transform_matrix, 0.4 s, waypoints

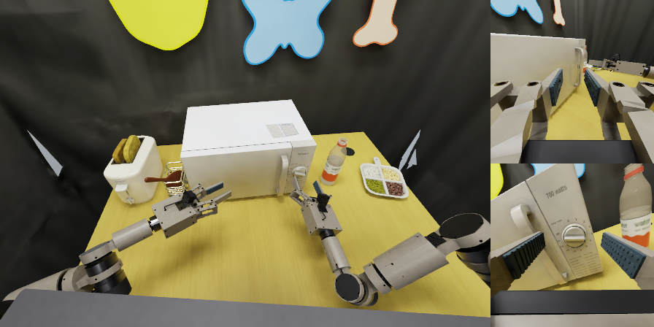R 528 -153 148, 99 17 0, 16 -91 -38, 75. L 436 98 200, 64 -76 -11, -77 -64 0, 31. Base. Head 3 45. Camera 75 7 673, 70 5 -71, 6 -100 -2
right matrix: 0.063 0.160 0.985 0.528 -0.371 -0.913 0.172 -0.153 0.927 -0.376 0.002 0.148; gripper: 0.075
left matrix: 0.072 -0.766 0.638 0.436 -0.084 -0.642 -0.762 0.098 0.994 0.001 -0.111 0.200; gripper: 0.031
base: 0.000 0.000 0.000
head: 0.055 0.781

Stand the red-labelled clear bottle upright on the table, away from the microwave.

right matrix: 0.065 0.161 0.985 0.525 -0.364 -0.915 0.173 -0.154 0.929 -0.370 -0.001 0.151
left matrix: 0.070 -0.766 0.639 0.436 -0.085 -0.642 -0.762 0.097 0.994 -0.001 -0.110 0.200; gripper: 0.032
head: 0.053 0.779
